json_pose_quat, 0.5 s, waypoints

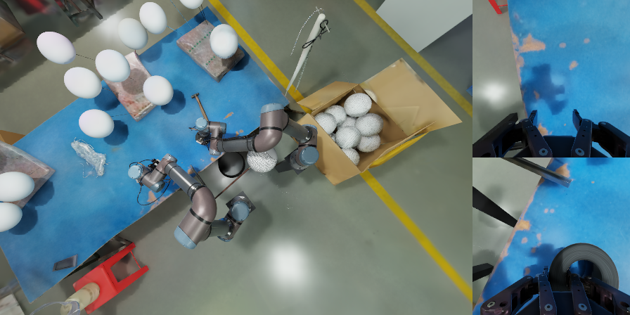R 558 178 78, -6 12 -99, 91 42 -1, 32. L 531 590 201, 0 0 -100, 99 -17 0, 66. Camera 134 157 1486, 12 -5 -99, -61 -79 -4
{"right": {"position": [0.558, 0.178, 0.078], "rotation": [0.058, -0.537, -0.841, -0.034], "gripper": 0.032}, "left": {"position": [0.531, 0.590, 0.201], "rotation": [0.000, -0.765, -0.644, 0.000], "gripper": 0.066}}

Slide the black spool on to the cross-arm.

{"right": {"position": [0.611, 0.064, 0.164], "rotation": [0.046, -0.597, -0.790, -0.132], "gripper": 0.000}}
